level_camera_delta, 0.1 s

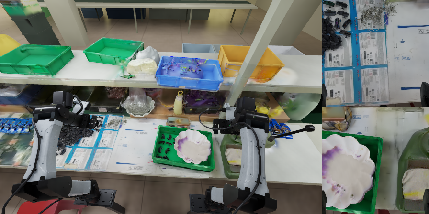R 314 579 382, 0 89 46, 100 1 -3, 98. L -387 579 420, 4 88 47, 100 0 -9, 98. Camera 880, 0 74 68, 100 0 0

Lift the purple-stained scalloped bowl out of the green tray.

L511503499499500498500
